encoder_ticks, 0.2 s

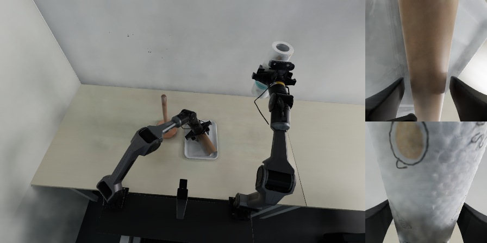R joints -3 86 -93 2 25 -1, 472 -349 479, 97 -11 -22, -11 -99 0, 80. L joints -42 140 -114 -23 54 -59, 370 -109 46, 1 -41 -91, 49 -79 36, 65. Camera -178 -15 1030, 54 2 -84, 8 -100 2
2011,3024,988,2066,2327,2038,80,1574,3644,754,1789,2658,1380,65

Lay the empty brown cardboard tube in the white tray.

2052,3043,962,2053,2334,2053,39,1571,3601,798,1804,2637,1393,69
